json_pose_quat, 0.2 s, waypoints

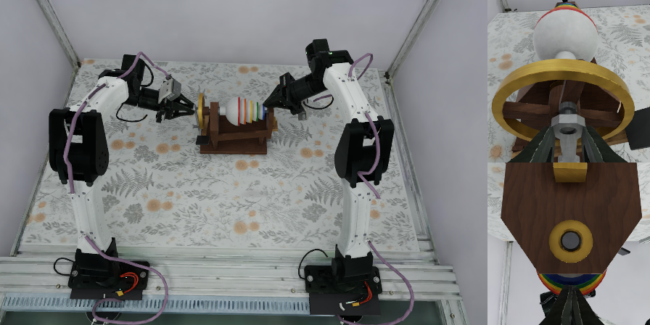R 442 -100 185, 0 79 -61, -100 -1 -2, 0. L 433 118 165, 4 -93 -36, -100 -2 -6, 20. Camera -188 -18 956, 49 -2 -87, 1 -100 3
{"right": {"position": [0.442, -0.100, 0.185], "rotation": [0.315, -0.641, 0.629, 0.307], "gripper": 0.000}, "left": {"position": [0.433, 0.118, 0.165], "rotation": [0.381, 0.576, -0.588, 0.421], "gripper": 0.020}}

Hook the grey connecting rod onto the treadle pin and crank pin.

{"right": {"position": [0.441, -0.100, 0.180], "rotation": [0.312, -0.638, 0.630, 0.313]}, "left": {"position": [0.434, 0.112, 0.166], "rotation": [0.359, 0.594, -0.599, 0.398], "gripper": 0.007}}
